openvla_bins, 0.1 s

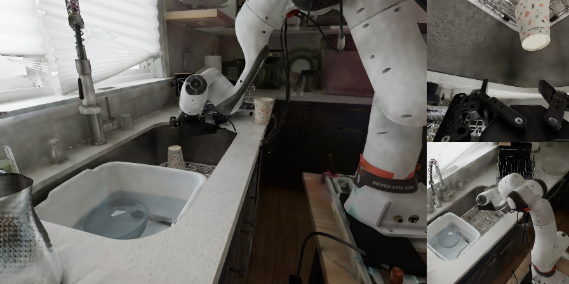R -122 -65 999, -20 32 93, -96 14 -25, 84. Camera 305, 0 -93 -37

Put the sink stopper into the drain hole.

140 121 129 121 128 126 255
